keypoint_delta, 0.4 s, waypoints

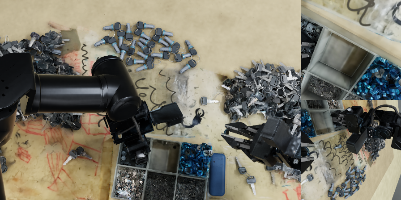R 192 903 164, -72 58 38, 46 0 89, 17. L -28 1040 123, 12 93 -35, 34 -37 -86, 13. Camera 1073, 0 96 27, 100 0 0

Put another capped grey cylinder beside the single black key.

R448518467524461584515452549 L489439537520494502526488476
